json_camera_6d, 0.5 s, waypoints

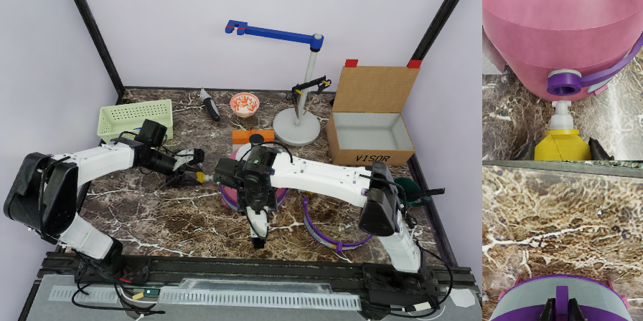R 41 146 818, 3 54 84, -100 4 1, 10. L -132 50 890, 78 35 53, 2 82 -57, 41. Camera 863, 0 -56 -83
{"right": {"position": [0.041, 0.146, 0.818], "rotation": [0.025, 0.842, -0.539, -0.999, 0.035, 0.008], "gripper": 0.010}, "left": {"position": [-0.132, 0.050, 0.890], "rotation": [0.629, -0.456, -0.630, 0.022, 0.820, -0.571], "gripper": 0.041}}

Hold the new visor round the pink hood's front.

{"right": {"position": [0.041, 0.146, 0.818], "rotation": [0.025, 0.842, -0.539, -0.999, 0.035, 0.008], "gripper": 0.000}, "left": {"position": [-0.123, 0.052, 0.890], "rotation": [0.629, -0.456, -0.630, 0.022, 0.820, -0.572], "gripper": 0.031}}
